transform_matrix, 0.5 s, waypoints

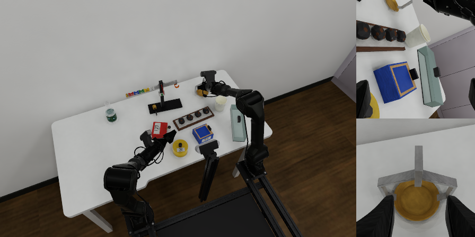R 524 -310 136, 71 -20 -67, -26 -96 0, 40. L 256 44 193, 50 -83 -25, -31 -44 84, 81. Camera -316 243 1181, 53 -23 -81, -40 -92 0
right matrix: 0.649 -0.263 0.714 0.524 -0.174 -0.965 -0.198 -0.310 0.741 0.004 -0.672 0.136; gripper: 0.040
left matrix: 0.807 -0.308 0.503 0.256 0.345 -0.444 -0.827 0.044 0.478 0.841 -0.252 0.193; gripper: 0.081

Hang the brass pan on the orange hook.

right matrix: 0.650 -0.257 0.715 0.525 -0.168 -0.966 -0.194 -0.308 0.741 0.006 -0.672 0.134; gripper: 0.029
left matrix: 0.808 -0.309 0.502 0.256 0.345 -0.444 -0.827 0.044 0.478 0.841 -0.252 0.193; gripper: 0.082
